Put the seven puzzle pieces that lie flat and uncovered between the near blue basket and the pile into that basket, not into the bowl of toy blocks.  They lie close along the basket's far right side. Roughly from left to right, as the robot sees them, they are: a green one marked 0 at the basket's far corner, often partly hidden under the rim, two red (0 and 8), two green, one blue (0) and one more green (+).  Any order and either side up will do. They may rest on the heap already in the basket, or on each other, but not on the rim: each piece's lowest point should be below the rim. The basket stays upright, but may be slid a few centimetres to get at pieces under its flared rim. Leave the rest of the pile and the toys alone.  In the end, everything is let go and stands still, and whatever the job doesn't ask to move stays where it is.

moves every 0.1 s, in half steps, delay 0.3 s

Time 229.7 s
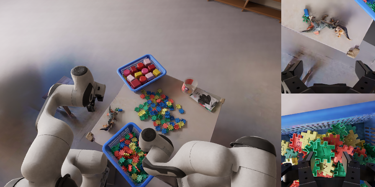C559 R512777308499600500557500418046e586637261 L434729367499600502491501400085e427646247

hold
hold
hold
hold
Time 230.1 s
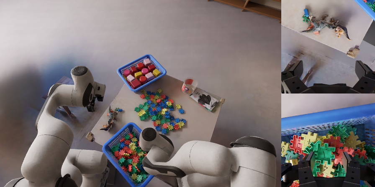C559 R512777308499600500557500418046e586638261 L434729367499600502491501400085e427646247

R501480504
R504464509
R520440538500492500500
R537422565500486498500
R560430607500474498495
R577446635501466498495
R589486647501462498495
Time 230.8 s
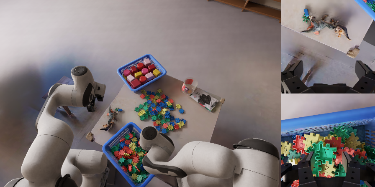C559 R513773311499600499560500420046e589638259 L434729367499600502491501400085e427646247

R590522646497460497500
R575572627497466495500
R559612613498472492500
R540632585498482490500
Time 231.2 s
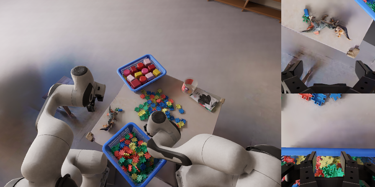C559 R525767332496600501573503432040e590638260 L434729367499600502491501400085e427646247

R526638563495490489500
R513618544496494491500
R504596534496496493500
R501568527497496495500
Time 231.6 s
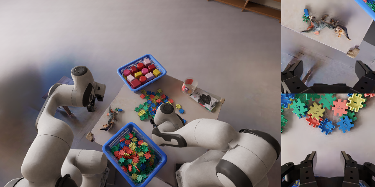C559 R534781345496600502579504439040e581637275 L434729367499600502491501400085e427646247

R501548520499496494500
R501534520499496496500
R501526520
R502524518
